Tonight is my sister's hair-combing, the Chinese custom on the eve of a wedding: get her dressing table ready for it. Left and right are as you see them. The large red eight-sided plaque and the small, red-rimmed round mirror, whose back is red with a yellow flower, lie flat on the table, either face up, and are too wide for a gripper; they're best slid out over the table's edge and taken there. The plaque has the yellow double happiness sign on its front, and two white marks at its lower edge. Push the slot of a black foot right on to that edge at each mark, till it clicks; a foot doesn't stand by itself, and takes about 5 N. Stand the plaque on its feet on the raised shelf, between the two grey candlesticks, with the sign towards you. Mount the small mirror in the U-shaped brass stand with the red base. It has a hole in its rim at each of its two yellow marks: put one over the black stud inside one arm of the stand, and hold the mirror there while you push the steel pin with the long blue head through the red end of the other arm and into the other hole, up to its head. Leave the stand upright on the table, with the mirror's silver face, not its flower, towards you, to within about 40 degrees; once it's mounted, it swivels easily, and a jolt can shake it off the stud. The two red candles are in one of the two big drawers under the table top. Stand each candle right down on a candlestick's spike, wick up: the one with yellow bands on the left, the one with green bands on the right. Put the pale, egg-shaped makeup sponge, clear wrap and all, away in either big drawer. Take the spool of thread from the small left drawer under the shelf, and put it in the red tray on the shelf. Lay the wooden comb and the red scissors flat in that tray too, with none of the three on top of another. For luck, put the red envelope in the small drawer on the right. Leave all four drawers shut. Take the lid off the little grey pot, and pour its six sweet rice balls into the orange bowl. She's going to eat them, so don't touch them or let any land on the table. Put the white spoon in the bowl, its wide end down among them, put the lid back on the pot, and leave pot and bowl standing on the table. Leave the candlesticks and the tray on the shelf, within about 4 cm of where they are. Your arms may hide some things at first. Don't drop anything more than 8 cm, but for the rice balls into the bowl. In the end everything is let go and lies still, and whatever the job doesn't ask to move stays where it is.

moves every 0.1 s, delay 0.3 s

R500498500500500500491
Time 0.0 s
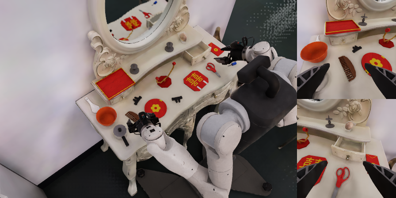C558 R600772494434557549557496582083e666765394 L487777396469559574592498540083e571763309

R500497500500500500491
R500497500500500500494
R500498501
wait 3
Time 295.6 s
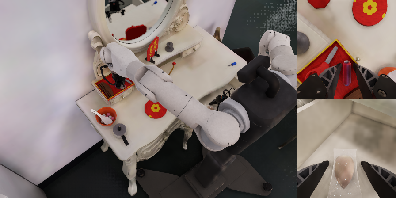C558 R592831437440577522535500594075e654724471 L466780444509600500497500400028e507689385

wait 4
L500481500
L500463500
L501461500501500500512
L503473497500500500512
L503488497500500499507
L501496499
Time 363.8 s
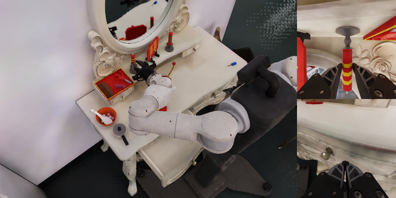C558 R616821463427554542550500586000e706725410 L480763474437516576423500436024e495712362

hold
hold
hold
hold
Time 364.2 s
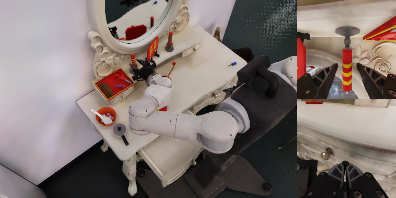C558 R616821463427554542550500586000e706725410 L480763474437516576423500436044e495712362

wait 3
L503497496
L507494492
L508492490
L509492490
L508493489
L508493491
L513487484500500500488
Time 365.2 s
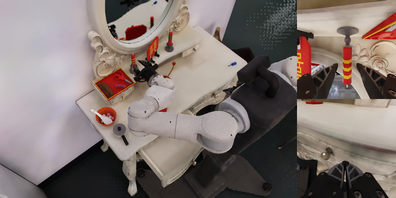C558 R616821463427554542550500586000e706725410 L482761470436516575424501436044e495710360

L519480477500500500488
L523475476500501500460
L522473477501501500466
L513483487501501500480
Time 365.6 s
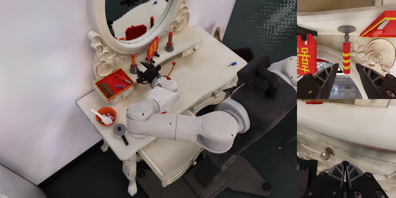C558 R616821463427554542550500586000e706725410 L487757465436516575424500435037e493708356

L505494496
hold
hold
hold
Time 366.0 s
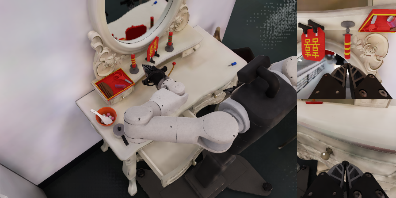C558 R616821463427554542550500586000e706725410 L493750458437516576423501436000e492705351

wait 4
L495503497499499500500e500500498
L481510487496495499500e499500490
L462520472492491498500e498499478
L446529456489487497500e498499466
L435537439486483495500e500499456
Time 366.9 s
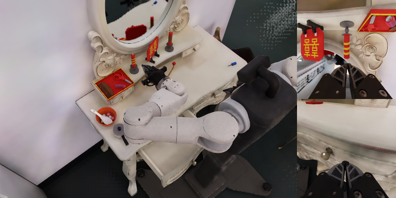C558 R616821463427554542550500586000e706725410 L492750456436517575424500435000e492705349

L431544423485481492500e504498449
L433549406485479489500e509498443
L441551391485477486500e515498439
L455551381487475483500e521498438
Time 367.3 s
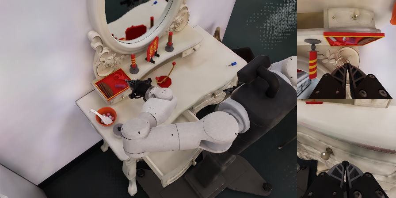C558 R616821463427554542550500586000e706725410 L469764436425533556438492422000e492704334

L471550377490475481500e527499440
L488548378493475479500e533499443
L504546382495475479500e537499449
L517540393498476480500e539499455
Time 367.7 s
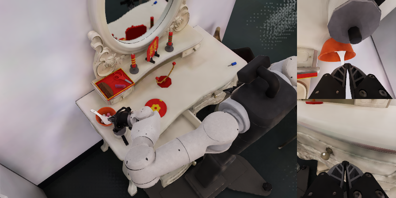C558 R616821463427554542550500586000e706725410 L448785390422559521464486408000e499703310

L527535410502478482500e539501462
L529527427504480485500e536501469
L529522443504484487500e531500477
L523515461503488491500e523501484
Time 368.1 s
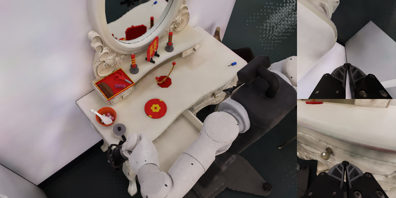C558 R616821463427554542550500586000e706725410 L452803344442581494494488401000e514703290

L514509477502493495500e513501492
L505503492501497498500e505500497
L501500497
hold
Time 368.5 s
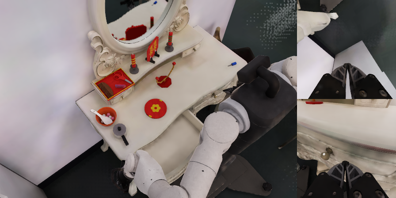C558 R616821463427554542550500586000e706725410 L463811323458590488513493401000e526703280

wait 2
L502501496500499499500e502500499
L510506487502495497500e509500495
L522511474504490493500e520501490
L536516463506485489500e531501485
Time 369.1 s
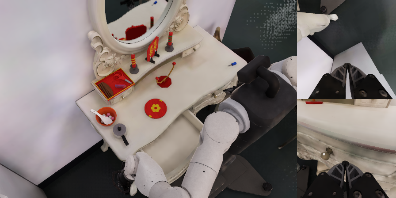C558 R616821463427554542550500586000e706725410 L464812322460591488515493401000e528703279

L547518459509480488500e540501484
L557519461513477487500e548501484
L564518466516474486500e555502486
L567516473519470487500e561503491
